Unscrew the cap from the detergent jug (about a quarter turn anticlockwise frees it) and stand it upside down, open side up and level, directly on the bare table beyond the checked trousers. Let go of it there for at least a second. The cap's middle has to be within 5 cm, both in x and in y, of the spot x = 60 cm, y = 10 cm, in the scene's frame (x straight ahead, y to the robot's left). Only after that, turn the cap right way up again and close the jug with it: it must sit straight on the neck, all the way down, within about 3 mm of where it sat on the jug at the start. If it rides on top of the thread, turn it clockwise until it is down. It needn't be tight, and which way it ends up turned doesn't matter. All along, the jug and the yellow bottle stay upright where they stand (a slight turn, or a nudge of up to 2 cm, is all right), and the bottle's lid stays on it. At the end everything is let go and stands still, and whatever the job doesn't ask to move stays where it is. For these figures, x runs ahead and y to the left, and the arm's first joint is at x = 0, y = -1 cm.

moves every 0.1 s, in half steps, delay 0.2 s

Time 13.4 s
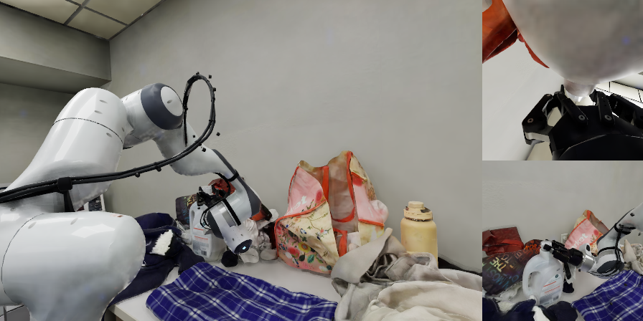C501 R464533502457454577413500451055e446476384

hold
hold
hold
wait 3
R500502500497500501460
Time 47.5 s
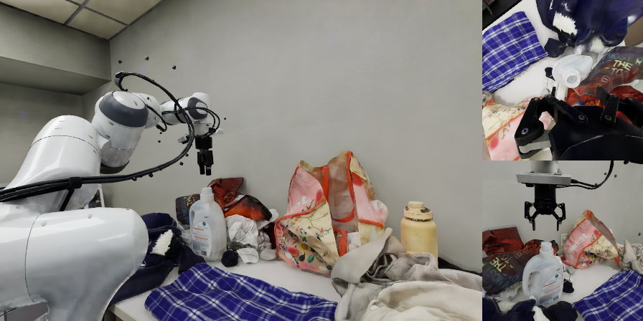C501 R465522499500600500458500591088e429484390

done
